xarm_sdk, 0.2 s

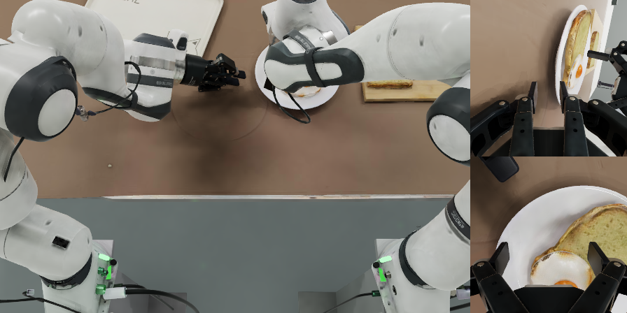R 462 -85 51, 11 7 -99, 92 -39 8, 87. L 455 15 41, 15 -85 -50, 9 -50 86, 31. Camera -211 16 1063, 40 1 -92, 0 -100 -1
right.set_servo_cartesian([462.3, -84.9, 50.7, 175.7, -6.3, 67.5])
right.set_gripper_position(848)
left.set_servo_cartesian([455.2, 15.0, 41.3, 120.3, 0.1, 10.4])
left.set_gripper_position(298)

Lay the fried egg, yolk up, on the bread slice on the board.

right.set_servo_cartesian([472.1, -89.5, 50.4, 173.3, -5.7, 67.8])
right.set_gripper_position(850)
left.set_servo_cartesian([453.2, 13.2, 44.7, 120.3, -0.1, 10.3])
left.set_gripper_position(292)
